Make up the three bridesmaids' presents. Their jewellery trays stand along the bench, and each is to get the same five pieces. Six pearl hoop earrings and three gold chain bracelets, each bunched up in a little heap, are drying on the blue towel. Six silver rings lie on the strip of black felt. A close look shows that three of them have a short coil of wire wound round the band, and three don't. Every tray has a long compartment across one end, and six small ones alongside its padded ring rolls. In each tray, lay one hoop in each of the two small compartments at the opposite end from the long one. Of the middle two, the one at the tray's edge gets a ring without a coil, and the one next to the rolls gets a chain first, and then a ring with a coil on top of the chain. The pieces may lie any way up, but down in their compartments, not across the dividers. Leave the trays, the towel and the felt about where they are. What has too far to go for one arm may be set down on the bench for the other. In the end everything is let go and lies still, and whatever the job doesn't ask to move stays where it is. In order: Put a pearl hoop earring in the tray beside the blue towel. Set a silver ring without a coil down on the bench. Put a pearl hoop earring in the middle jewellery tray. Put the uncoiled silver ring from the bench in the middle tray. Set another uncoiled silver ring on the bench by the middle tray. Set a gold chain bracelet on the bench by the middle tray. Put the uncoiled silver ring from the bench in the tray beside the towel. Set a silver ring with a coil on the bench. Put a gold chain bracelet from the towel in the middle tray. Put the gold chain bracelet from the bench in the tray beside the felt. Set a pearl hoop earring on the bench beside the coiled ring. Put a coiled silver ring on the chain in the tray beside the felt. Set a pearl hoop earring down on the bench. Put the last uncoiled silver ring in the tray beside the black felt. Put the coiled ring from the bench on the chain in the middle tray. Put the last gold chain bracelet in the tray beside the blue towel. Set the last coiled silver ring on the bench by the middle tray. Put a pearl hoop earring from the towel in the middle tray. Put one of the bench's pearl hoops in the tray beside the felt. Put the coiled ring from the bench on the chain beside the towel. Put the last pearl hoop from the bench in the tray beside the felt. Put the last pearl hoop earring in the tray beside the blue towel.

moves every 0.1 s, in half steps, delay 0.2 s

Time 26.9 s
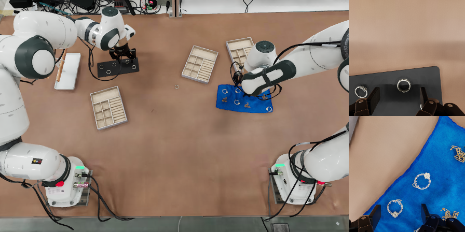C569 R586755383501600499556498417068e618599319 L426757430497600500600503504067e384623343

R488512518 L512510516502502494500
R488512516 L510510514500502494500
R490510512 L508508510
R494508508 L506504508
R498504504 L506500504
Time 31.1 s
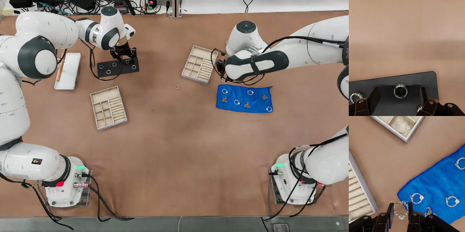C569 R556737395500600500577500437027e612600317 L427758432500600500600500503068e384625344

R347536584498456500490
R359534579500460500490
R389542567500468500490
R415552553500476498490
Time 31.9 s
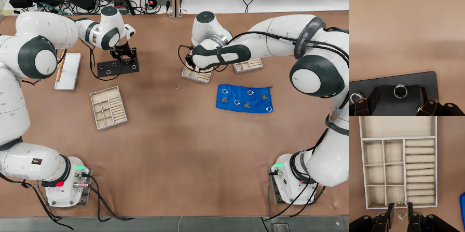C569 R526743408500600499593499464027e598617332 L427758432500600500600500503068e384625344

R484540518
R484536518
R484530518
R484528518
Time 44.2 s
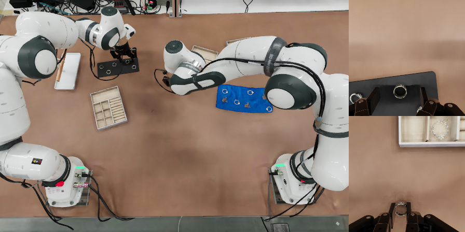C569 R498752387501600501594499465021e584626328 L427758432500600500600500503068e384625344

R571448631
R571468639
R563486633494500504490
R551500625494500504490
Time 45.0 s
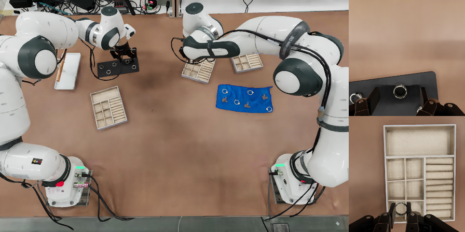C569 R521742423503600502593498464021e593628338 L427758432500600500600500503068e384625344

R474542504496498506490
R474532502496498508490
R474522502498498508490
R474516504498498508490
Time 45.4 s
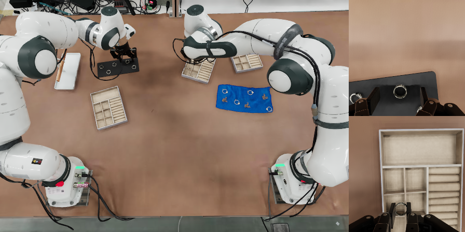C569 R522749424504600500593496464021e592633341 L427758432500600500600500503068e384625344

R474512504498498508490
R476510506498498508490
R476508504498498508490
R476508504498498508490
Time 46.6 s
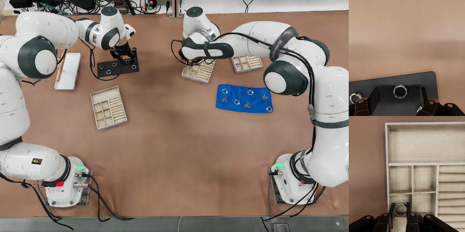C569 R518751425501600500594499465021e591636341 L427758432500600500600500503068e384625344

hold
hold
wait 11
R502498498500500500540 L500502500500500500460
R502498498500500500540 L500502500500500500460
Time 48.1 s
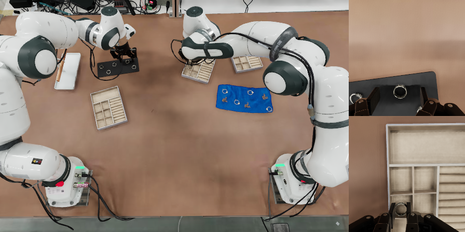C569 R518751425501600500594499465021e590636341 L427758432500600500600500503068e384625344

R502498498500500500540 L500502500500500500460
R502498498500500500538 L500500500500500500460
R502478498500500500526 L500500500500500500468
R502458498500500500513 L500500500500500500476
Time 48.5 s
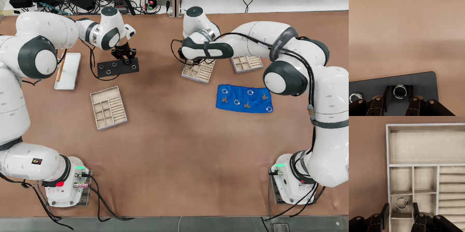C569 R518751425501600500594499465055e591636341 L427758432500600500600500503024e384625344

R510450490 L500500500500500500479
R522448478498496500500 L500500500500500500479
R548464454496490498500 L500480500500500500479
R571478439496486498500 L500458500
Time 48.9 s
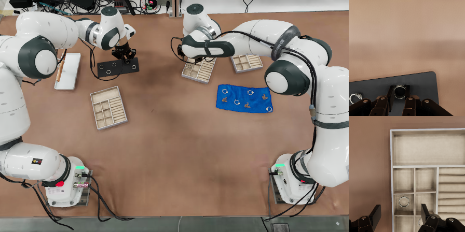C569 R518746426500600501594501465068e592632340 L427758432500600500600500503021e384625344

R595490419496480500500 L514438492
R609494405498478500500 L526422478
R621494389498474502500 L558432457
R625490379498472502500 L585450437
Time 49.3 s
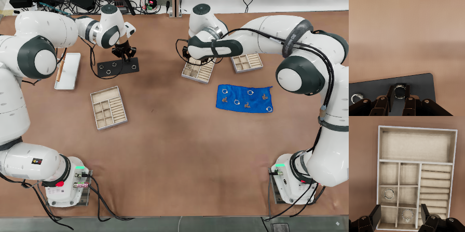C569 R529744418501600500596499474068e597622335 L429754434500600501600500503021e385624343

R627488373498470502500 L615472415
R627486373498470502500 L633488401
R625484375500470502500 L641492393
R621484379500470502500 L641492393
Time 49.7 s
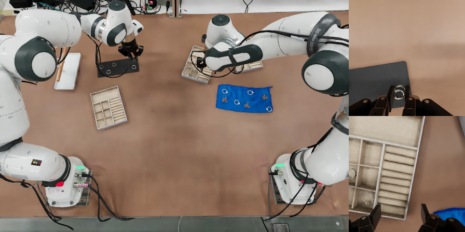C569 R548745403501600499599498488068e607608327 L445749427501600501600499502021e389621340

R619484383502470502500 L639490397
R617484387502470502500 L635492403
R613482391502470502500 L633492409
R611482395502470502500 L635494415502496504490
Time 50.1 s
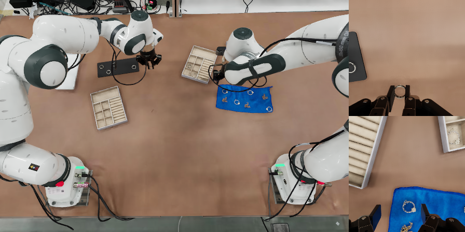C569 R567745386502600498600498503068e616598316 L470749412502600500600498502021e399621336

R601490405504472502500 L633496425
R593498415504474502500 L633500431
R577510431504478502500 L617506443
R565520443504480502500 L602510453
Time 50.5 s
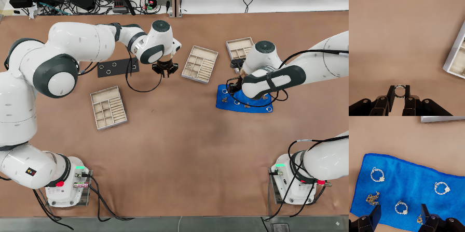C569 R584746370501600498599499517068e622592305 L491747398501600500600499502021e408623332

R542528464504486502500 L574524469
R528532480504490502500 L552536481
R510530496504492502500 L528540494
R500532508504494502500 L512542502
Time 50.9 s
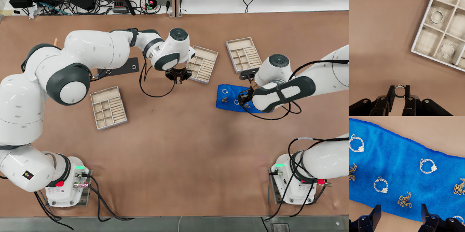C569 R593750361501600498597500524068e624591302 L504749391501600500600499502021e415628331

R494534516 L504534506
R494534518 L504526506
R492530518 L504518506
R490524518 L506514506
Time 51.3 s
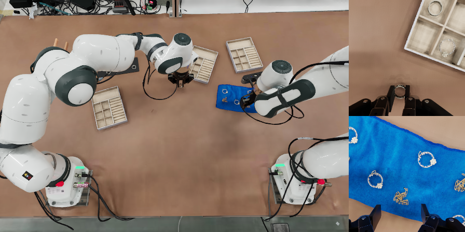C569 R595754360500600499597500525068e624591304 L505755391500600499600500502021e417632332

R488516520 L506508506
R486510522 L504504506
R484506522 L504502506
R484506522 L504500504
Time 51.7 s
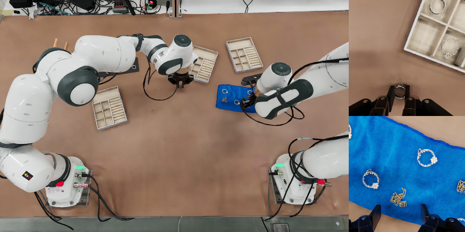C569 R596756359500600499597500525068e623593307 L505757391500600499600500502021e417633333

R486506520 L504500504
R490506514 L504500504
R496506506 L504500502
R498504502
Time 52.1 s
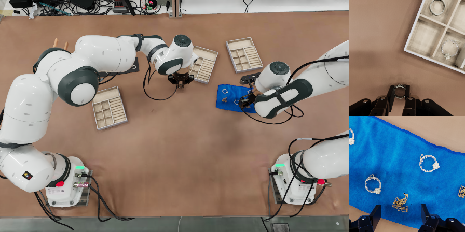C569 R594757362500600500597500526068e623593309 L505757391500600500600500503021e418633333

hold
hold
R502496498
R502496498
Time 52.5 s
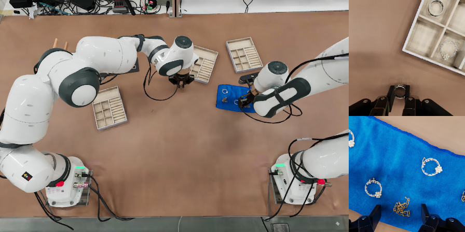C569 R593758362500600500597500526068e622594310 L506757391500600501600500504021e418633332

R502496498
R502496498
R502496498
R502496498
R502496498
R502496498
R502496498
R502496498
R502496498
R502496498
R502496498
R502496498
R502496498
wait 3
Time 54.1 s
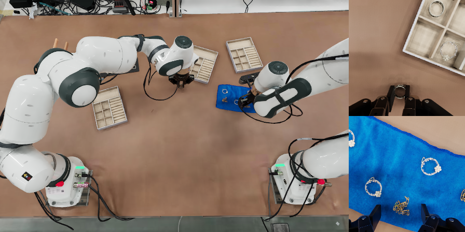C569 R594757362500600500597500526068e623594310 L506757391500600501600500504021e418633332

R500502500498500500460 L498498500498500500540
R500502500498500500460 L498498500498500500540
R500502500498500500460 L498498500498500500540
R500502500498500500460 L498498498498500500535
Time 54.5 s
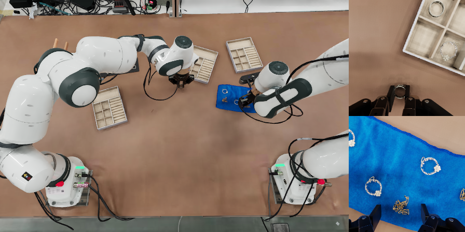C569 R594757362500600500597500526052e623593309 L506757391500600501600500504032e418633332

R500502500498500500463 L500480498498500500522
R498502500498500500473 L500460496498500500509
R498502500498500500476 L488446500
R498502500498500500476 L476440504
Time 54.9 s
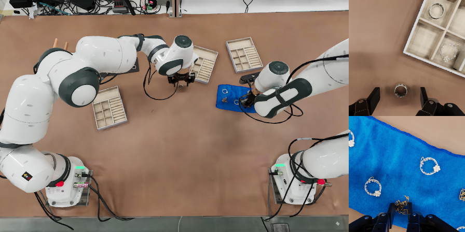C569 R594757362500600500597500526025e623593309 L506756392500600501600500504068e418632332

R498482500498500500476 L444456511
R496462500 L416476517
R482440502 L382496523
R468424506 L360504527
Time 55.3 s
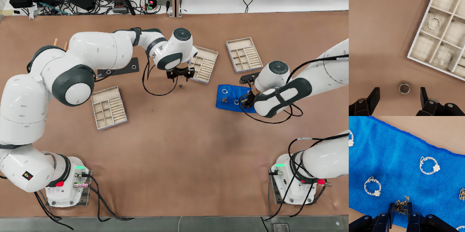C569 R594756361500600499597500525025e623593307 L502748396499600503600501504068e414628332

R432436509504504500490 L348504532
R402458509504506500490 L342502532
R364480509502512500490 L340498530
R338496508500512500490 L342496530
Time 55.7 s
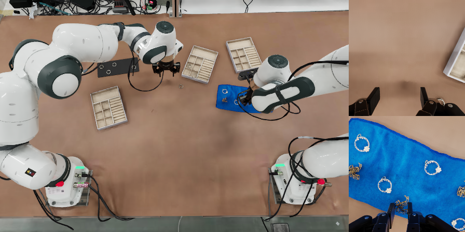C569 R587747363500600500597500525025e623591301 L480749405498600502600502504068e405622334

R322506514500512500490 L344494530
R316516518498514500490 L346496532
R314524522498514500490 L346496534
R314528524496514500490 L348498536
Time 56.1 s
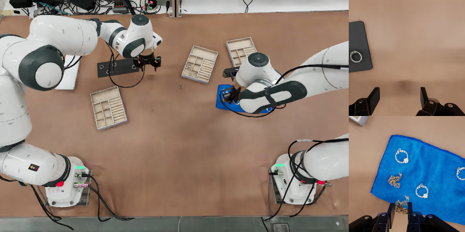C569 R564743362500600501598500518025e618592303 L456748413498600501600502504068e394617335

R316530524498514498490 L352498537
R316530526498514498490 L356498537
R324530526498514498490 L370498533
R332530528500512498490 L380498529
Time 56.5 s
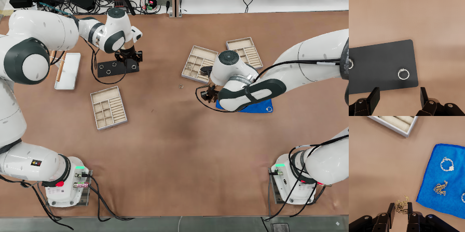C569 R537743364499600500599501512025e609598311 L431748421498600500600502504068e385615336

R354534529500512496490 L402506523
R374538529502510496490 L418512519
R406554527502508496490 L444526511
R432566525504506496490 L466538506
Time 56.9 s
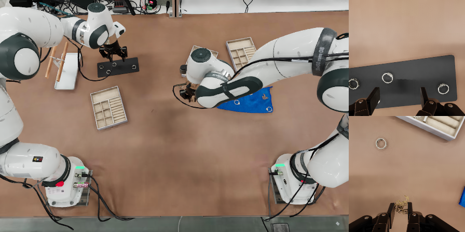C569 R515743365499600498600502506025e599605318 L413748427498600500600502504068e378615337

R460572522504504494490 L488548500
R480572518504504494490 L500554498
R488562516504502496490 L506550498
R492554514506502496490 L504544500
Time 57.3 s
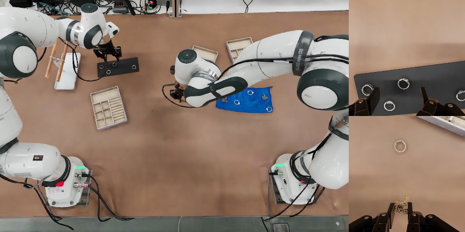C569 R507749366499600497600501504025e593611322 L408752428498600500600502504068e376616338

R492546514506502498490 L502536502
R490540514508500498490 L502528504
R488536512508500500490 L502522504
R488532512508500500490 L502516506
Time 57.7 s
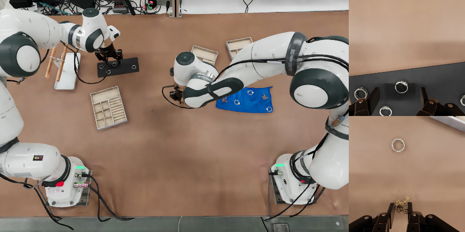C569 R508752366500600496600500503025e591614323 L408756427499600500600501504068e376618339

R488530512506502500490 L502514506
R490530512506502500490 L502514506
R490530512506502500490 L502514506
R490528508 L502514504
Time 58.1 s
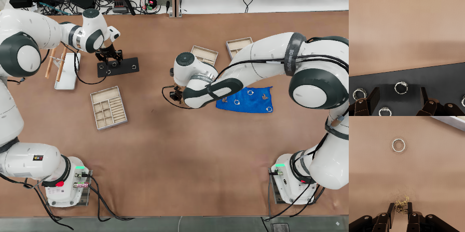C569 R507753367500600497600500503025e591615323 L408757428499600500600501504068e376618340

R492520504 L504510502
R494510504 L506506500
R498500504 L504500500
R500494504 L502496502
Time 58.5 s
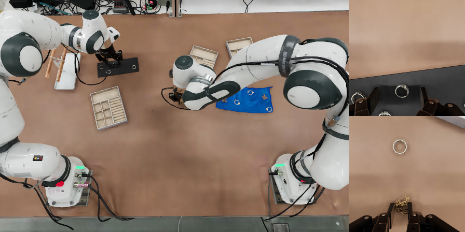C569 R506757367500600499600500503025e589617324 L408759428500600500600500504068e377619340

R502492502 L500496502
R504494498 L498496502
R506496496 L498496502
R506496496
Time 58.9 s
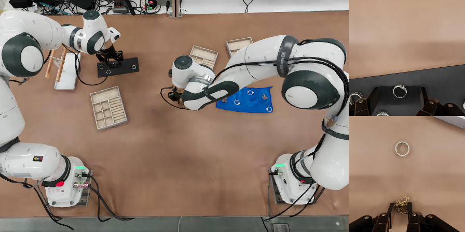C569 R505757368500600500600500503025e588617324 L409759428500600500600500504068e377619340

R506496496
R506496496
R506496496
R506496496
R506496496
R506496496
R506496496
R506496498
R504498498
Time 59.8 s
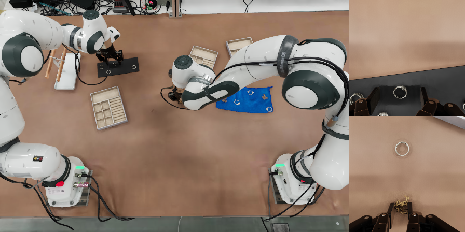C569 R506757368500600500600500503025e589617324 L409758428500600501600500504068e377619340

hold
hold
hold
hold
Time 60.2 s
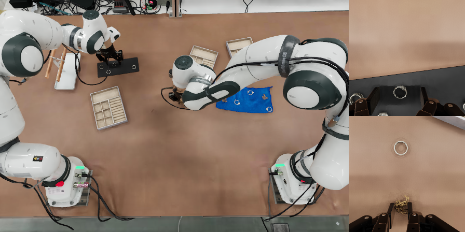C569 R506756368500600500600500503025e589616324 L409758428500600500600500504068e377619340

R498500500500500500540
R498500500500500500540
R498500500500498500540
R498500500500498500534
R498480500500498500523
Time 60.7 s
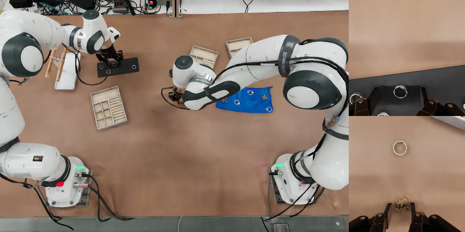C569 R506756368500600500600500503046e589616324 L408759428500600500600500504068e377619340

R498460500500498500510
R498444530500496500500
R497434560500494500500
R497458602498490500500
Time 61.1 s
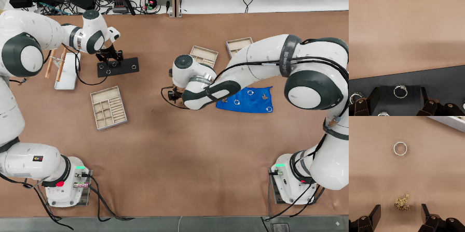C569 R506753368501600500600499503068e590615324 L408758428500600500600500504068e377619340

R493488630498486502500
R487524624496486504500
R479556610494488504500
R473572570494492502500
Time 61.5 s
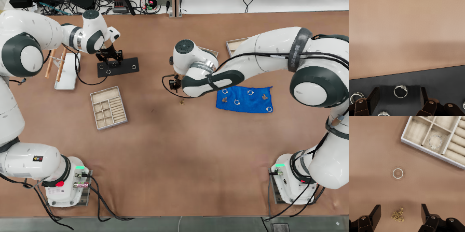C569 R509745384502600502600498508068e592616326 L408758428500600500600500504068e377619340

R470572538496494502500
R470560516496496502500
R474546508
R476534508
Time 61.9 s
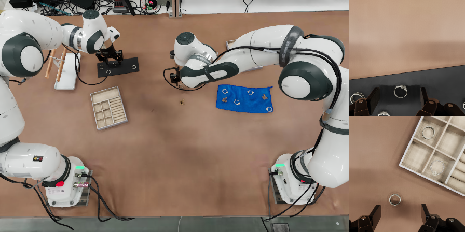C569 R509753392502600499600498509068e591622332 L408758428500600500600500504068e377619340

R478528510
R480522510502494502500
R480520512502496502500
R480520512502496502500
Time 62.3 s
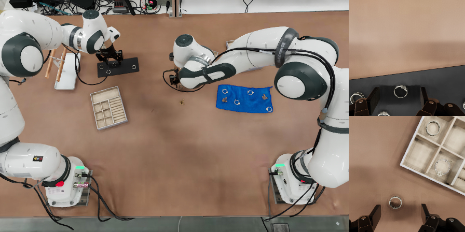C569 R508755391502600499600498509068e590625333 L408758428500600500600500504068e377619340

R480520512
R482520512
R484518510
R486514508
R492508506
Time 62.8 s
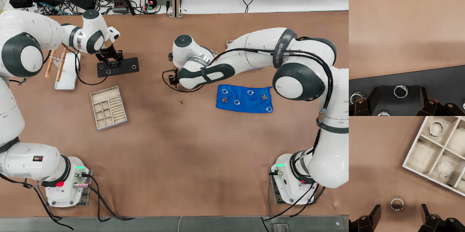C569 R507757392502600499599498511068e589626333 L408758428500600500600500504068e377619340

R496500502
R500496500
R502494498
R502494496
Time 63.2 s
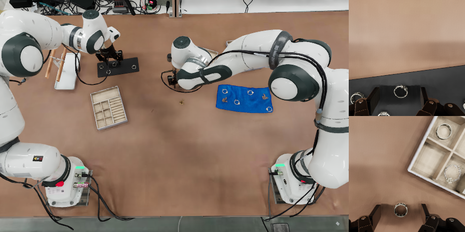C569 R506758393501600500599499512068e587628334 L408758428500600500600500504068e377619340

R502496494
R502496494
R502496494
R502496494
R502496494
R502496496
R504496496
R504496496
R504498496
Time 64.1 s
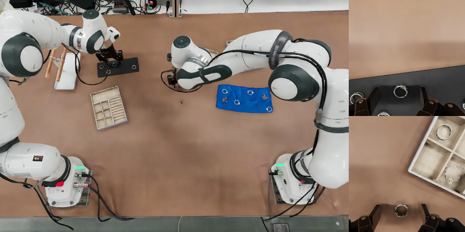C569 R505758393501600500599499511068e588628334 L408758428500600500600500504068e377619340

R504498496
R504500496
R504500498
hold
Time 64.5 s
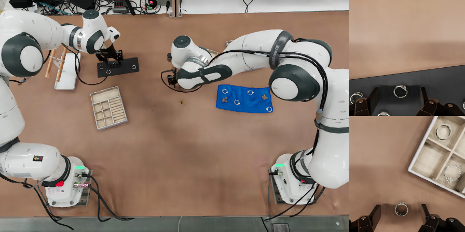C569 R506758393501600500599499511068e588628333 L408758428500600500600500504068e377619340

hold
hold
hold
R500500502500500502460 L500500500500500500460
R500500502500500502460 L500500500500500500460
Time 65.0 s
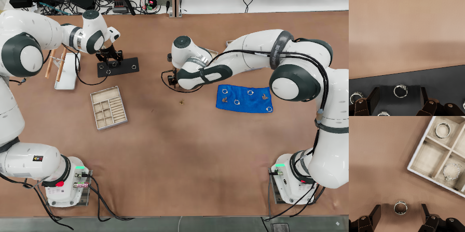C569 R506758392501600499599499511068e588627333 L408758428500600500600500504068e377619340

R500500502500500502460 L500500500500500500460
R500500500500500500460 L500500500500500500460
R498500498500500500463 L500500500500500500468
R498500498500500500472 L500500500500500500476
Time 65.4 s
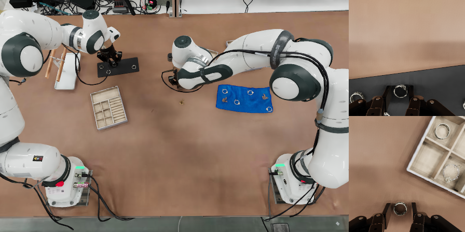C569 R506758393501600500599499511028e588627333 L408758428500600500600500504024e377619340

R498500498500500500479 L500500500500500500478
R498500498500500500479 L500500500500500500478
R498480498500500500479 L500480500500500500478
R498460498 L500460500
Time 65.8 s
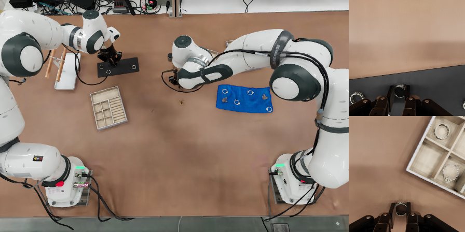C569 R506757393501600500599500511021e588626333 L409758428500600500600500504022e377618340

R498440498 L512438494
R502426496 L522424486
R520428500 L548438466
R536434506 L571460447
R572456523496498498490 L599482427
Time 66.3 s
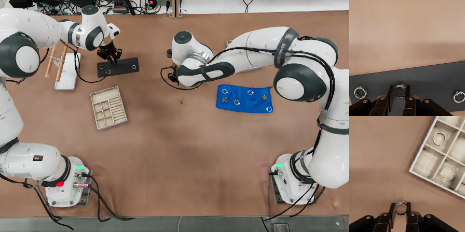C569 R505748394499600501599501511021e590623332 L412750428501600500600499503021e378615337

R602474537496496498490 L619496415
R633488553496496498490 L633500411
R651496562 L639498413
R657498568498496500490 L637496415506496502490
